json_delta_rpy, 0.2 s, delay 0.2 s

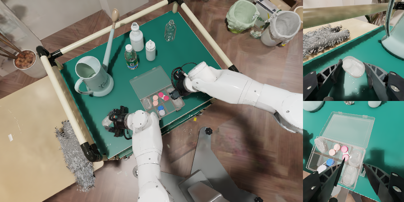R 605 -75 65, 24 22 -95, 26 -95 -16, 60. L 644 284 21, 49 61 -62, 78 -63 0, 58. Camera 390 166 940, 25 -13 -96, -49 -87 -1

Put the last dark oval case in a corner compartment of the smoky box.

{"right": {"position": {"x": 6.0, "y": -33.0, "z": 10.7}, "rotation": {"roll": -2.4, "pitch": -4.7, "yaw": -9.9}, "grip": 0.70}, "left": {"position": {"x": -18.1, "y": -45.0, "z": 22.9}, "rotation": {"roll": -11.4, "pitch": 4.1, "yaw": 5.5}, "grip": 0.20}}
